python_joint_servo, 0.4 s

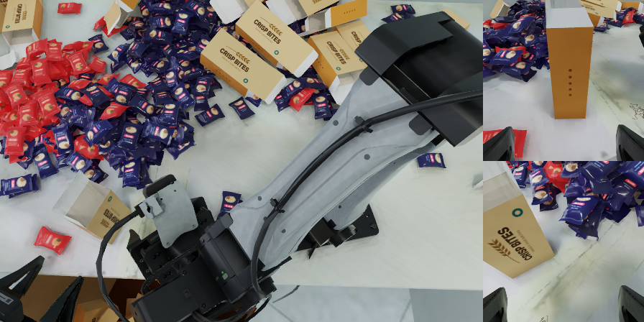R joints 113 75 30 -25 55 79, 41 -140 93, 68 49 -54, 48 -86 -18, 75. L joints -116 116 43 22 -77 -49, -3 25 65, 81 -56 -18, -57 -82 -1, 70. Camera -127 -236 610, 42 -9 -90, -20 -98 0
right.servo_j([1.968, 1.317, 0.526, -0.443, 0.954, 1.373])
right.gripper.move(0.075)
left.servo_j([-2.027, 2.024, 0.755, 0.388, -1.339, -0.855])
left.gripper.move(0.070)

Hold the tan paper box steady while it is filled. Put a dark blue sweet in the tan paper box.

right.servo_j([1.881, 1.257, 0.668, -0.959, 0.698, 1.730])
right.gripper.move(0.071)
